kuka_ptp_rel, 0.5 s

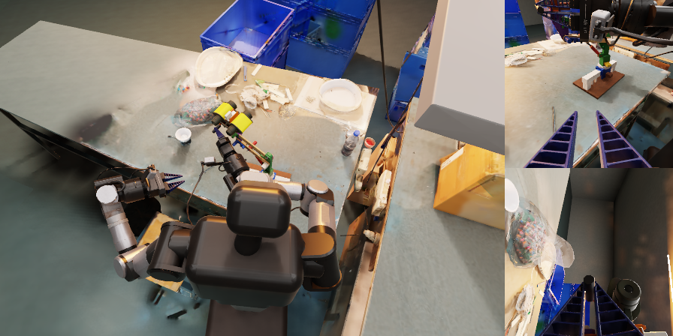R joints -70 -21 66 -101 26 57 -104, 512 176 295, 81 59 1, -9 10 99, 13. L joints 1 36 44 -99 113 95 154, 321 304 197, 48 -85 -22, -86 -50 5, 26. Camera -172 -22 1221, 49 3 -87, 8 -100 1

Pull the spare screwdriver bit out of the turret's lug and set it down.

R: PTP_REL {A1 3.16, A2 0.92, A3 2.09, A4 3.00, A5 5.75, A6 -2.23, A7 3.68}
R: GRIP(0.0)
L: PTP_REL {A1 -1.79, A2 -1.85, A3 5.79, A4 3.35, A5 11.19, A6 7.32, A7 -0.28}
L: GRIP(26.6)
